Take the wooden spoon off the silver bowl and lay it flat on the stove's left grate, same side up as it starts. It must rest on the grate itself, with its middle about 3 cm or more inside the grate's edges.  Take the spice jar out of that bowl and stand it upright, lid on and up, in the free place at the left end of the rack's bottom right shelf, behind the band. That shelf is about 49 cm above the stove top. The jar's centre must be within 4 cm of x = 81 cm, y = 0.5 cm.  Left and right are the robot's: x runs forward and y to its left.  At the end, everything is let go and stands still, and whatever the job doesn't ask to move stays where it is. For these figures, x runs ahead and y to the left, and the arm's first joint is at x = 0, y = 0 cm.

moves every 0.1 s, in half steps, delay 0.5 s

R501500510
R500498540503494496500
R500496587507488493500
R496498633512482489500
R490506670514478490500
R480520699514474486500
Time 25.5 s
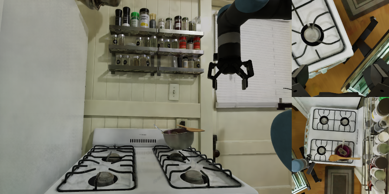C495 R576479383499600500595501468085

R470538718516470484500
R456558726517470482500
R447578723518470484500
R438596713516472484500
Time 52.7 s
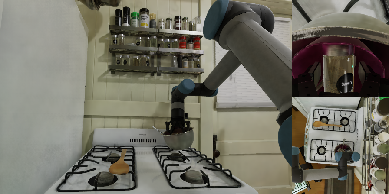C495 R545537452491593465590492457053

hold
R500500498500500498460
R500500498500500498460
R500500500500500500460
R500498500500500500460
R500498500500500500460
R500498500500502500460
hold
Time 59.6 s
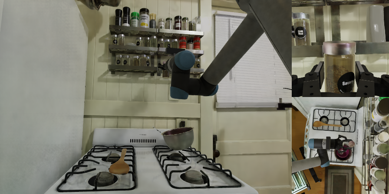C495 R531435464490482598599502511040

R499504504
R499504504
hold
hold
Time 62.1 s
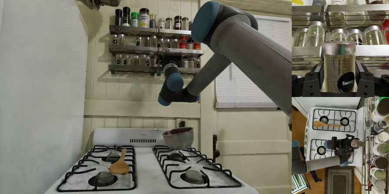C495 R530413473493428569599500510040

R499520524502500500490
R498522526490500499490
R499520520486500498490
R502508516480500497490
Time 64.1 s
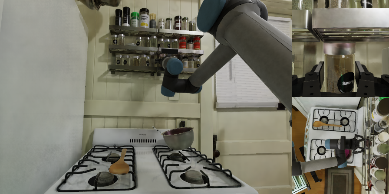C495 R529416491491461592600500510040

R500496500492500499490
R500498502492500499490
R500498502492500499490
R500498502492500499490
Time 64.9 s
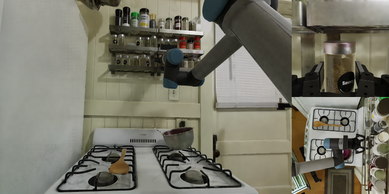C495 R528417494490478597600500510040

R500494498
R501496496
R501496496
R501498496
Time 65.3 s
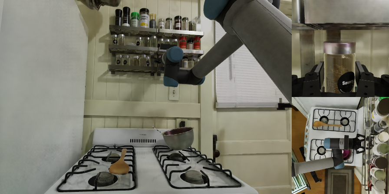C495 R528418495490483598600500510040

R501500496
R501502496498500500490
hold
hold
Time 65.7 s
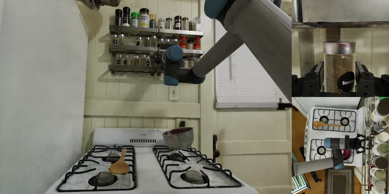C495 R528418495490485598600500510040

hold
hold
hold
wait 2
R500498500500500500514
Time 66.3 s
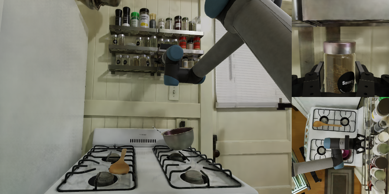C495 R528418495490486598600500510040

R500498500500500500513
R500498500500500500513
R500498500500500500507
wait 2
R500498484
R504496442
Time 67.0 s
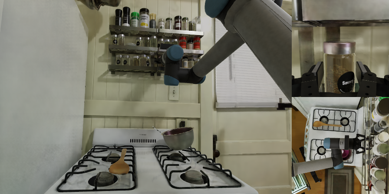C495 R528418495490486598600500510049

R507494390
R514498357
R516500357
R515504395
R507502448
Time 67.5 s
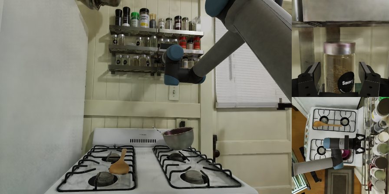C495 R528418493490486599600500510053

R502502488
hold
hold
hold
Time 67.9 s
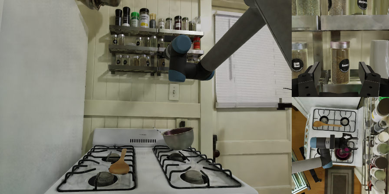C495 R530418470490486599600500510053

hold
hold
hold
hold
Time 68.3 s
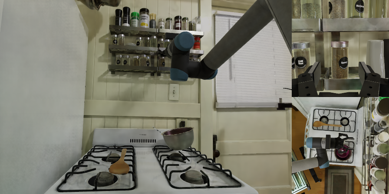C495 R531418466490486598600500510053

hold
hold
hold
hold
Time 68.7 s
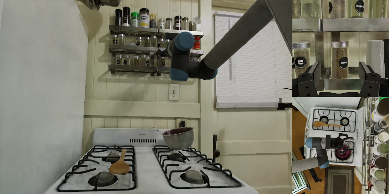C495 R531418466490486598600500510053

hold
hold
hold
hold
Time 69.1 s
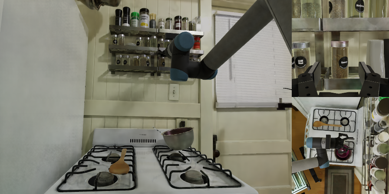C495 R531418466490486598600500510053

hold
hold
hold
hold
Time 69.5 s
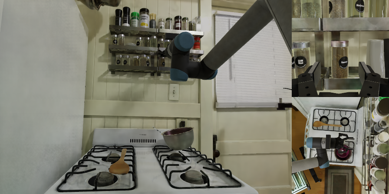C495 R531418466490486598600500510053

done
